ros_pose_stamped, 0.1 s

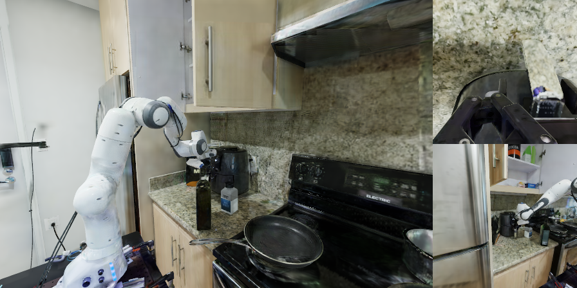R 625 197 135, 26 2 -97, -5 100 1, 63. Camera -43 -740 544, 61 78 -14, 79 -62 0
pose: {position: {x: 0.6251, y: 0.1968, z: 0.1349}, orientation: {x: -0.022, y: 0.991, z: 0.006, w: 0.132}}
gripper: {position: 0.0627}

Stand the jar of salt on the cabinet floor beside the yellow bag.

pose: {position: {x: 0.6222, y: 0.1965, z: 0.1365}, orientation: {x: -0.021, y: 0.991, z: 0.005, w: 0.132}}
gripper: {position: 0.0633}
